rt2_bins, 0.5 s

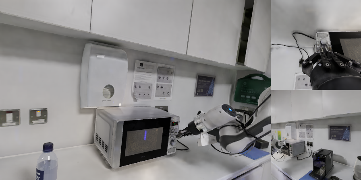R 486 260 140, 75 6 -66, -6 100 3, 11. Camera -150 950 469, 87 -49 -9, -48 -87 10

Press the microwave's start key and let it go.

0 107 127 148 128 128 127 28
